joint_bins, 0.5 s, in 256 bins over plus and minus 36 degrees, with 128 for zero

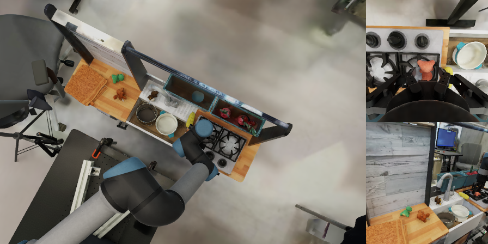R joints -202 -2 60 -148 -90 -205, 728 -153 222, 0 0 -100, -4 100 0, 66. Camera 595 -127 1615, 10 6 -99, 48 -88 0

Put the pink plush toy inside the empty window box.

128 129 127 128 128 129 198
